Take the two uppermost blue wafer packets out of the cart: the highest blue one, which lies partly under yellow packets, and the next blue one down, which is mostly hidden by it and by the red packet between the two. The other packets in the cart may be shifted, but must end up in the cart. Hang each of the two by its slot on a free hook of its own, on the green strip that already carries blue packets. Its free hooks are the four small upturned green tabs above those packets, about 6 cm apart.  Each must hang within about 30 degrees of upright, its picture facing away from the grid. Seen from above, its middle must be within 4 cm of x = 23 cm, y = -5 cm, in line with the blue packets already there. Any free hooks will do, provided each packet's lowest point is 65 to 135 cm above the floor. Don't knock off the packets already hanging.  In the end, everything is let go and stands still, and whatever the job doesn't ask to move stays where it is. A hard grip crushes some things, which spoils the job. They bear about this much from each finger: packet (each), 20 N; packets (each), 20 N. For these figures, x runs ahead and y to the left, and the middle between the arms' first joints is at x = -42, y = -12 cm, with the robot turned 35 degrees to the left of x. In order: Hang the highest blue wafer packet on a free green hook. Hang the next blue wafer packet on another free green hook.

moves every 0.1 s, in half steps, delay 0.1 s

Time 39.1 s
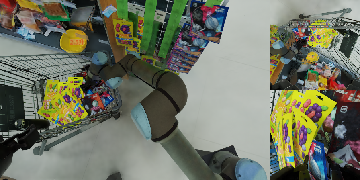C576 R426792317462587467571550550036 L419639251487587547405502470087

R487490485496494498500
R486490487496496498500
R489490486497496497500
R485488485497494497500
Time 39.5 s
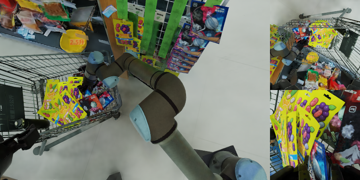C576 R424790315464586465570550551036 L419639251487587547405502470087

R488490488497494497500
R488490488496494498500
R488490484496494498500
R487490485496494498500
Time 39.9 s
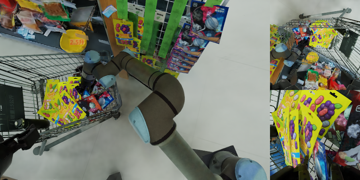C576 R421788312467586462569550553036 L419639251487587547405502470087

R487494485497494497500
R486494483498494495500
R487494485500494496500
R487496485501494494500
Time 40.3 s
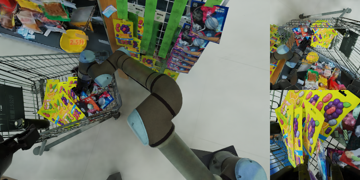C576 R419786309471587460568548555036 L419639251487587547405502470087

R485496485501492494500
R485498485501494494500
R489500486501492494493
R489502486502490490493
